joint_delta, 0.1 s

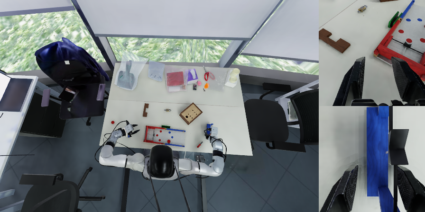R joints 11 -82 -5 9 79 43 10, 227 -387 17, 49 -4 -87, -10 -99 -1, 49. L joints -57 105 -95 -7 -72 -32 -42, 236 188 95, 41 -78 -48, -88 -47 1, 37. Camera 70 26 1122, 32 0 -95, 5 -100 1

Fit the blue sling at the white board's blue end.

R476508523512488501501501 L500500500500500500500501
